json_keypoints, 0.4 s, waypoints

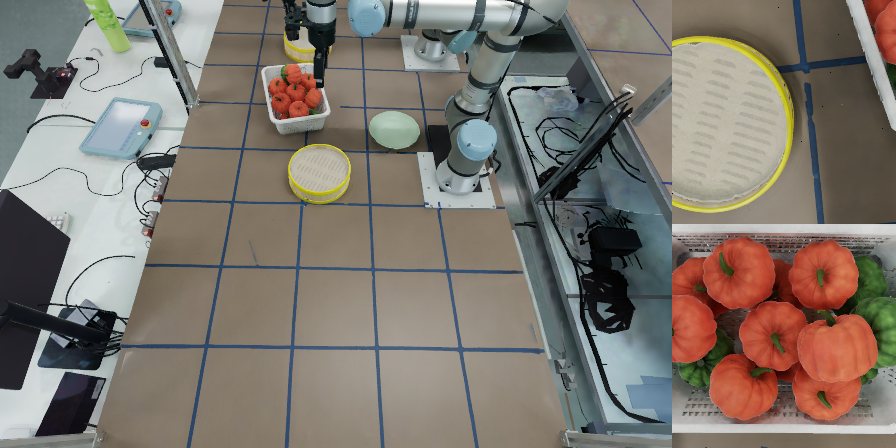R 590 1 321, -3 -3 -100, 27 -96 2, 89. L 487 247 333, 1 4 -100, -11 -99 -4, 89. Camera 460 1128 1017, -2 -49 -87, -100 -1 3
{"right": {"points": [593.8, 5.0, 441.0, 575.5, 53.6, 320.0, 604.5, -51.2, 322.3]}, "left": {"points": [486.4, 242.1, 452.4, 481.1, 192.8, 330.2, 492.9, 301.4, 334.9]}}

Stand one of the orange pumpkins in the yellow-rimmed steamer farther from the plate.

{"right": {"points": [644.3, 16.5, 308.7, 577.3, 20.8, 195.2, 644.7, -64.8, 204.9]}}
